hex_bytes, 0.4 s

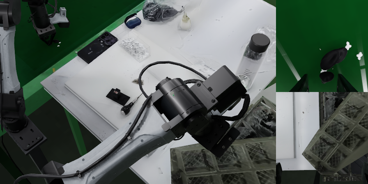R 152 654 355, 33 87 35, 71 1 -70, 98. L -364 976 927, -1 100 0, 48 1 -87, 35. Camera 960, 0 82 57, 100 0 0

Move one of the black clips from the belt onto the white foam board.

8008008008008008000008027F8805800800800A73
